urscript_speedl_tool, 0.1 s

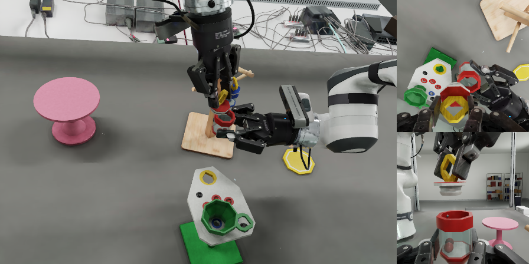R 128 543 490, -100 -3 -8, -8 1 100, 40. L 111 447 482, 28 92 -27, 63 4 78, 38. Camera 787, 11 75 65, 99 -14 0

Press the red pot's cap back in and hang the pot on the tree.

speedl(in_tool([0.000, 0.000, 0.000, 0.00, 0.00, 0.00]), a=5) # right
rq_move(253) # right
speedl(in_tool([0.000, 0.000, 0.000, 0.05, -0.02, 0.03]), a=5) # left
rq_move(254) # left
